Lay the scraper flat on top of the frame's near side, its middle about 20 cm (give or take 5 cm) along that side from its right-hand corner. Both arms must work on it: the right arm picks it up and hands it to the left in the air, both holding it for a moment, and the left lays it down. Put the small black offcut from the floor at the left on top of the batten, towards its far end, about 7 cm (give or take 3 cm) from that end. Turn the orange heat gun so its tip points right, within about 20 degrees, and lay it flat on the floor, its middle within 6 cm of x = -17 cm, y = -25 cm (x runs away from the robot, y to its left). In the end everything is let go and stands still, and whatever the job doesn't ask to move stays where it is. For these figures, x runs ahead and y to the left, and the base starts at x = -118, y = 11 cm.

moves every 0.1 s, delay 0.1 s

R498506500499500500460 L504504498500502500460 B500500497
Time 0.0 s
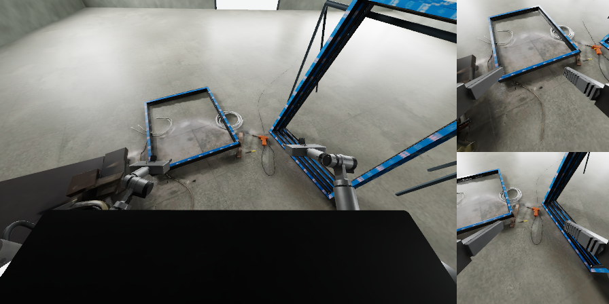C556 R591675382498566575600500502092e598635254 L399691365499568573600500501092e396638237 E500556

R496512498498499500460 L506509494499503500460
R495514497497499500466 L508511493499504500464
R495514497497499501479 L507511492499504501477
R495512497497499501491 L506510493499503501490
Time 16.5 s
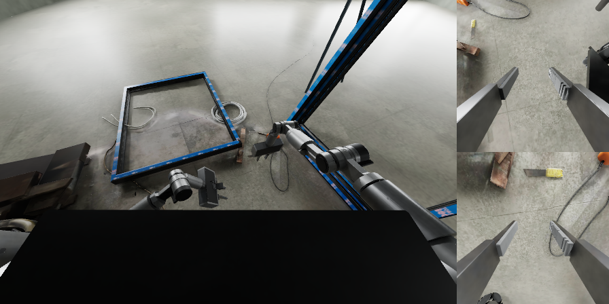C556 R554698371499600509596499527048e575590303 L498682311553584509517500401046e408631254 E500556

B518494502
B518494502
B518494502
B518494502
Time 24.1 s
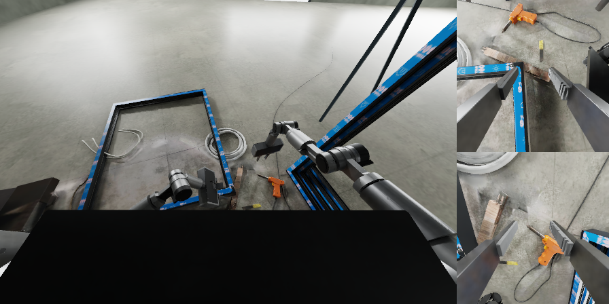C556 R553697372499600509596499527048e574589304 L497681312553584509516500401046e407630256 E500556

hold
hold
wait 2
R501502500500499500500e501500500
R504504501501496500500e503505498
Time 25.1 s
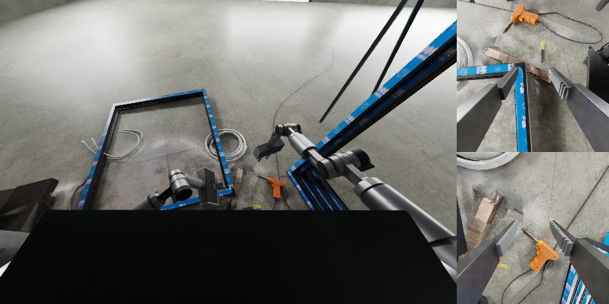C556 R556700373498599512592497539048e578596301 L497681312553584509516500401046e407630256 E500556

R512520485502479499500e518532478
R508520478502477499500e521536471
R504522468502474499500e522536467
R498523458501471499500e524534464
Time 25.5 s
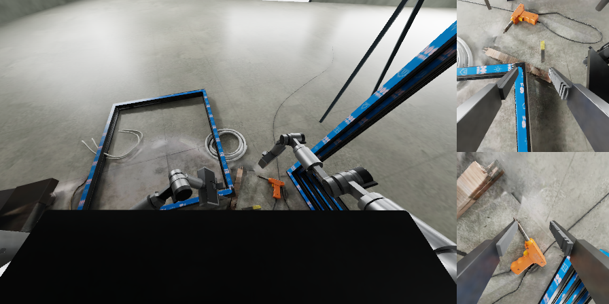C556 R560708366495599515574494567048e585609291 L497681312553584509516500401046e407630256 E500556

R492522449500469499500e524531462
R487520441499468501500e523527461
R484518435498468502500e522524460
R482515431498470502500e521519461
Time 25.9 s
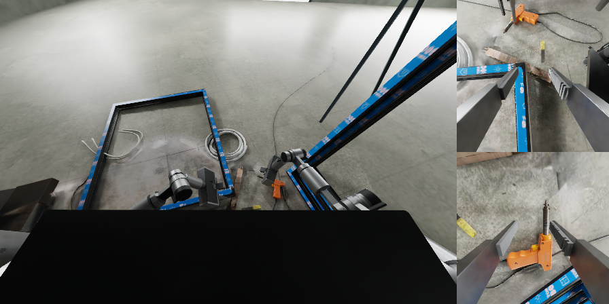C556 R555716344489599511536494593048e595621275 L497681312553584509516500401046e407630256 E500556

R480511430497472503500e519515464
R482508433497475504500e517512468
R485505443497479504500e514508473
R490503456498484503500e510506480
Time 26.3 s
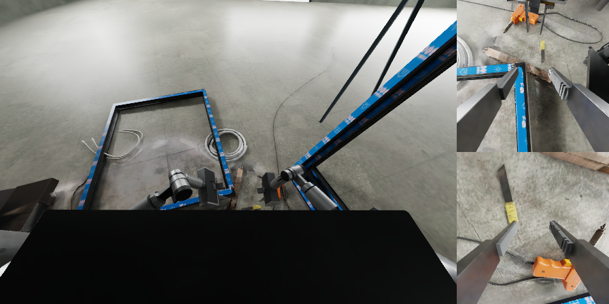C556 R547720316481598501497498600048e602627262 L497681312553584509516500401046e407630256 E500556

R494501474499491502500e506503488
R498501490e502501496
R500501498
hold
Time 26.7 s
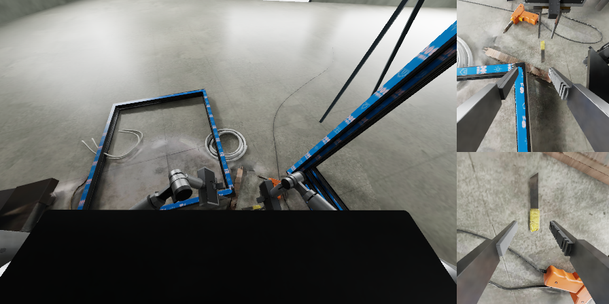C556 R545720307479598497485499599048e605628257 L497681312553584509516500401046e407630256 E500556

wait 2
R499502500
R498504500
R497505500
R497504500
R498503500
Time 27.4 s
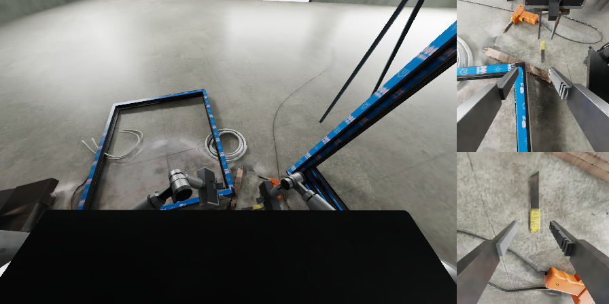C556 R545722307479598497485500599048e604628257 L497681312553584509516500401046e407630256 E500556

R499503500
R498504500
R498505500500499499500
R498505501
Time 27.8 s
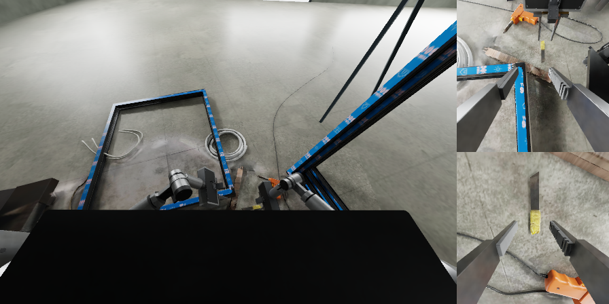C556 R544723307479598497485500599048e603628257 L497681312553584509516500401046e407630256 E500556

R498503501
R499503500
R499504500
R498504500
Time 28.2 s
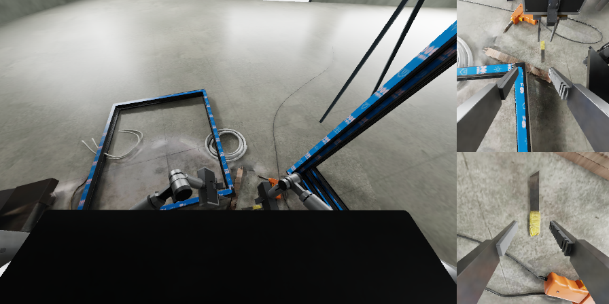C556 R543724307480598497485500599048e602628257 L497681312553584509516500401046e407630256 E500556

R498504500
R498505500
R499505500
R499505500
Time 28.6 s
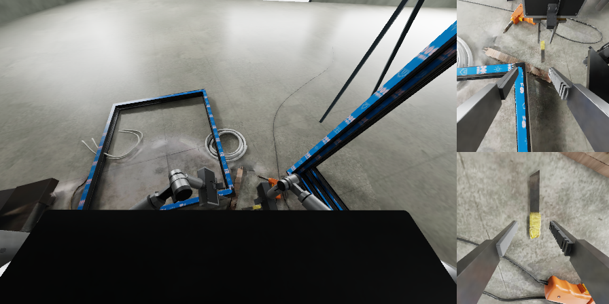C556 R543726307480598497485500599048e601628258 L497681312553584509516500401046e407630256 E500556

R499505500
R499505500
R499504500
R500504500
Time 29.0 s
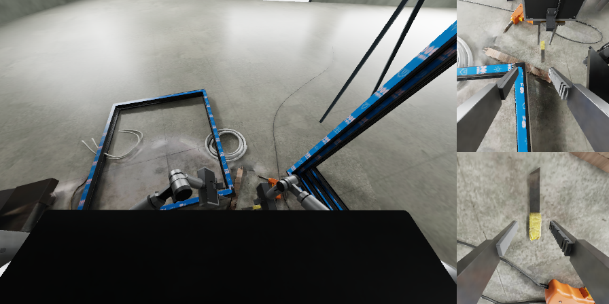C556 R542728307480598497485500599048e600628258 L497681312553584509516500401046e407630256 E500556

R500504501
R500505501
R499505500
R499505500
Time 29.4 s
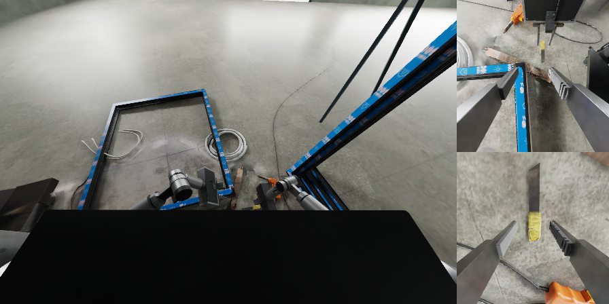C556 R543730307480598497484500599048e599628258 L497681312553584509516500401046e407630256 E500556

R500504500
R500504500
R500504500
R500503500
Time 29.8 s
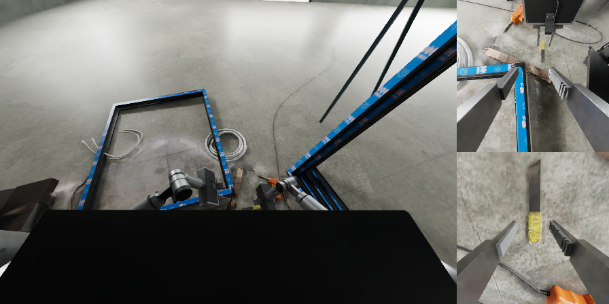C556 R543731307480598497484500599048e599628258 L497681312553584509516500401046e407630256 E500556

R500502500
R499502500
R499502500
R500502500
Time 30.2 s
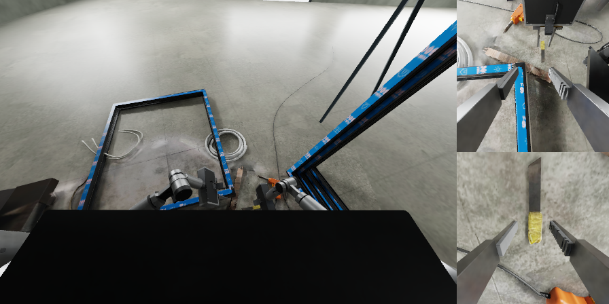C556 R542732307480598497484500599048e598628258 L497681312553584509516500401046e407630256 E500556

hold
R500502500
R500502500
R500502500
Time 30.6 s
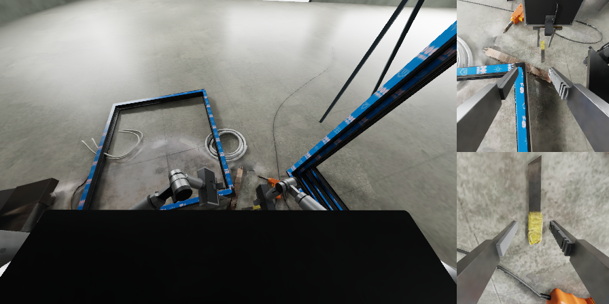C556 R543733307480598497484500599048e598628258 L497681312553584509516500401046e407630256 E500556

R500502500
R500502500
R499502500
R499502500
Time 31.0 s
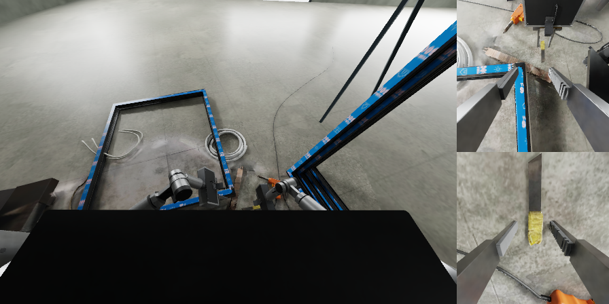C556 R543733307480598497484500599048e598628258 L497681312553584509516500401046e407630256 E500556

R500502500
hold
R500502500
R500502500
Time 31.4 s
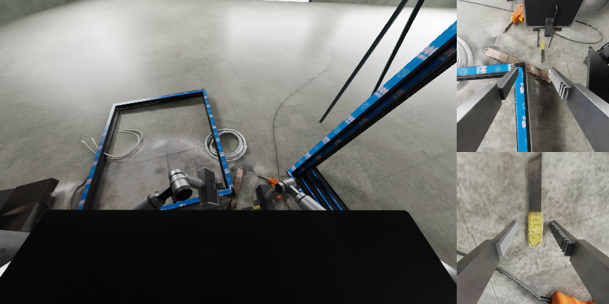C556 R542734307480598497484500599048e597628259 L497681312553584509516500401046e407630256 E500556

R500500500
hold
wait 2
R500501500500500500460
R500501500500500500460
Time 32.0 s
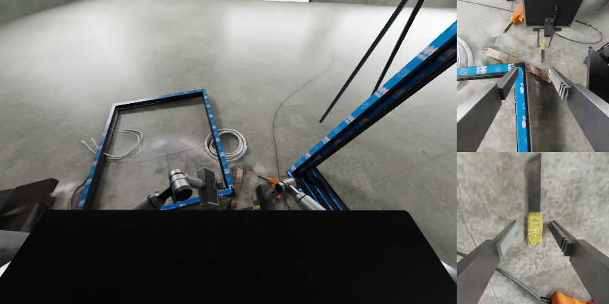C556 R542734307480598497485500599042e597628259 L497681312553584509516500401046e407630256 E500556

R500500500500500500462
R500500500500500500476
R500501500500500500479
R500501500500500500479
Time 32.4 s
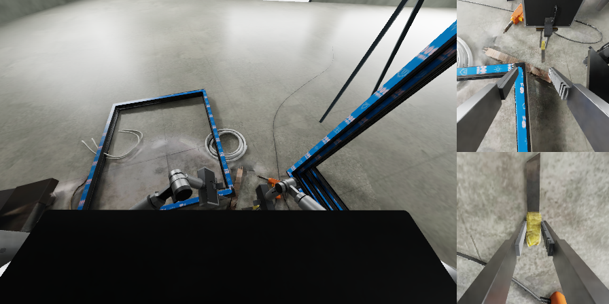C556 R542734307480598497485500599022e598628259 L497681312553584509516500401046e407630256 E500556

R500500500500500500479
R499487500
R499474500
R488464502
R479459505
R468462508
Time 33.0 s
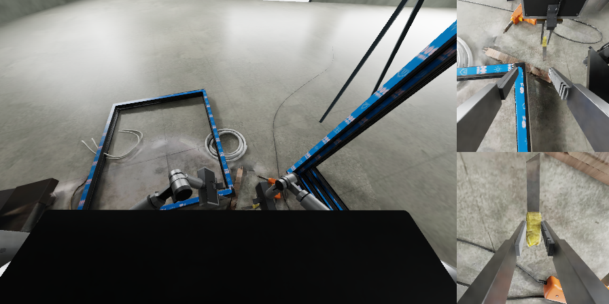C556 R539722307480598497484500599022e599628259 L497681312553584509516500401046e407630256 E500556

R461467509
R459467509
R459466509
R461464508
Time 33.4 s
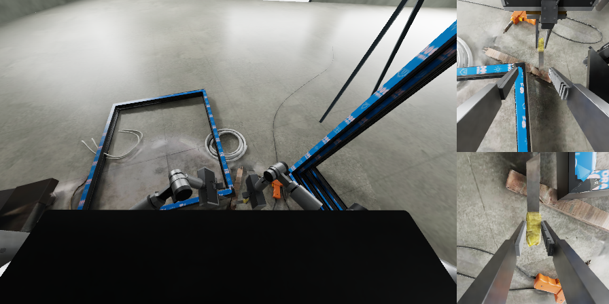C556 R523707311480598497484500599022e590626266 L497681312553584509516500401046e407630256 E500556

R463462508
R470467507
R477473505
R488486502
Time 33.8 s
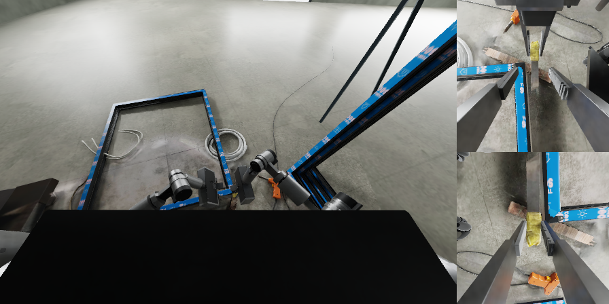C556 R509693314480598497484500599022e580622272 L497681312553584509516500401046e407630256 E500556

R496497501
hold
hold
hold
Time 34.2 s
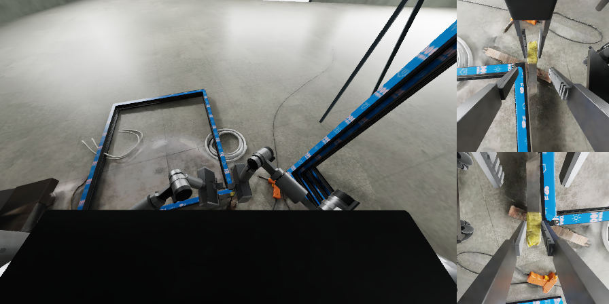C556 R507690314480598497484499599022e577621274 L497681312553584509516500401046e407630256 E500556

R501496499
R501492499
R501491499500501501490
R501493499
R502494500
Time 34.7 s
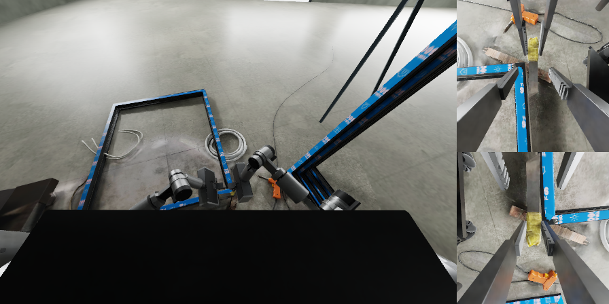C556 R507687314479598498485499599022e578621274 L497681312553584509516500401046e407630256 E500556

R501494499500501500490
R501494499
R501496500 Le505501496
R500497500 Le505502495
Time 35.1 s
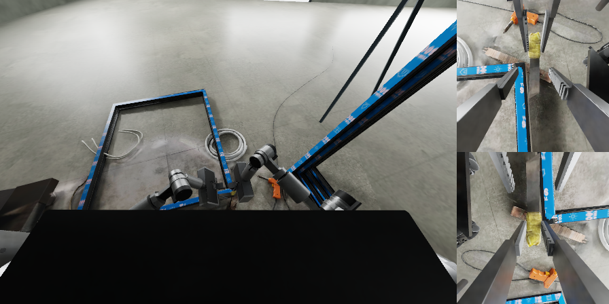C556 R508685313479598498485499599022e578621274 L496681312553584509517500401046e407630256 E500556

R500496500
R500496500
R500496500
R500497500
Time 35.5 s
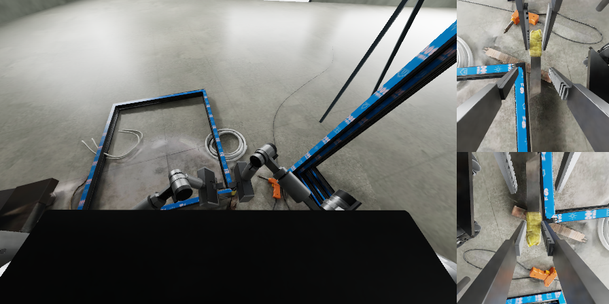C556 R508684313479598498486499599022e578621274 L497681312553584509517500401046e407630255 E500556

R500497500500501500490
R500496500
R500496500
R500497500
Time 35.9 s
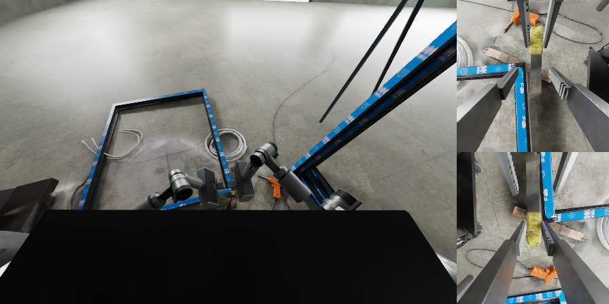C556 R508682313479598498486499599022e578621275 L497681312553584509517500401046e408630255 E500556

R500497500
R500496500
R500497500
hold
